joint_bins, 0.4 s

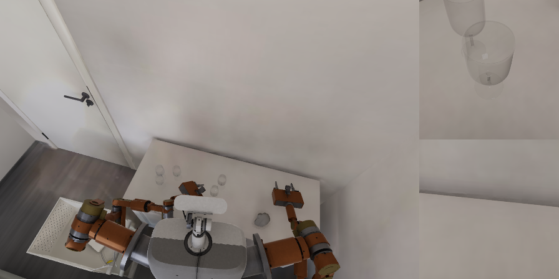R joints 88 -90 -66 -116 24 30 -6, 424 -462 130, 93 -1 -37, -3 -100 -3, 84. L joints 43 86 -22 -120 3 79 -44, 319 -3 168, 48 -61 -64, -79 -62 0, 84. Camera -159 -29 1416, 56 2 -83, 8 -100 3

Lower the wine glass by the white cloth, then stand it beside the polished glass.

128 128 128 128 128 128 128 255 129 130 126 124 127 134 132 255
